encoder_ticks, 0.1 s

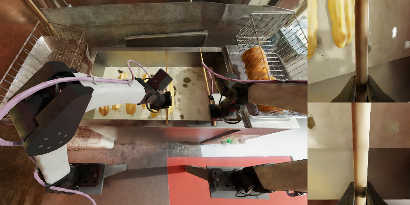R joints 9 98 45 -38 0 9, 245 -269 175, -2 0 -100, 1 -100 0, 10. L joints -45 123 74 -15 13 -50, 308 -52 176, 14 -46 -88, -1 -89 46, 9. Camera 62 2 735, 42 2 -91, 2 -100 -1
2153,3168,2560,1619,2050,2153,10,1533,3451,2890,1878,2195,1485,9

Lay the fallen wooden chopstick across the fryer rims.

2150,3185,2575,1618,2048,2151,0,1533,3451,2890,1878,2195,1485,0
